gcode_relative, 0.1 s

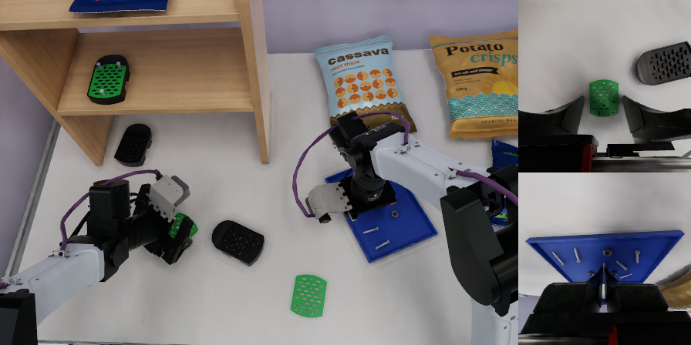R 344 -172 18, -1 -1 -100, 94 34 -1, 3. L 288 238 19, 54 -44 -72, -64 -77 0, 78. Camera -14 -12 852, 46 9 -88, 4 -100 -8

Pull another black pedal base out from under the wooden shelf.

T1 G91 G1 X0.0 Y0.0 Z0.0 A0.0 B0.0 C0.0 S0.0
T2 G91 G1 X0.0 Y0.0 Z0.0 A0.0 B0.0 C0.0 S77.2
